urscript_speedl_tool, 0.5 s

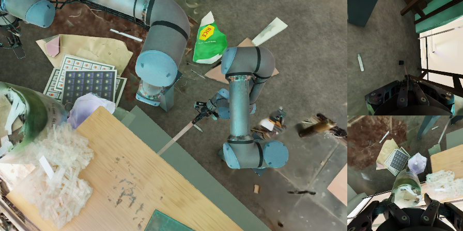R -590 784 394, -36 92 -15, 48 4 -88, 88. L 141 1532 215, -57 66 -48, -51 -75 -43, 4. Camera 1968, 0 99 17, 100 0 0

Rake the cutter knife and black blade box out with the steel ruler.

speedl(in_tool([0.000, 0.000, 0.000, 0.00, 0.00, 0.00]), a=5) # right
rq_move(1) # right
speedl(in_tool([0.008, -0.014, -0.057, 0.07, -0.01, 0.01]), a=5) # left
rq_move(255) # left
